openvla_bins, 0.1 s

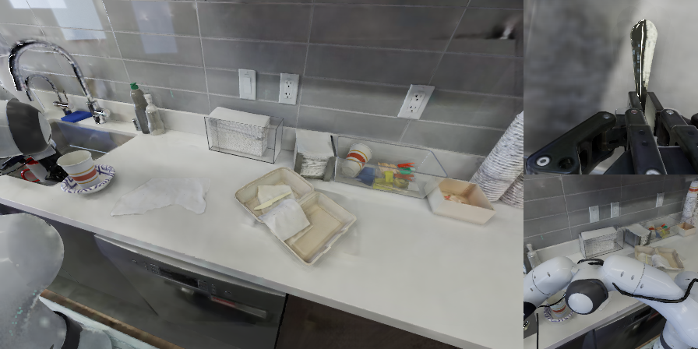R -827 34 918, 6 76 65, -2 -65 76, 11. Camera 682, 3 -78 -62

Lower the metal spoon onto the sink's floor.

128 134 132 129 128 127 0
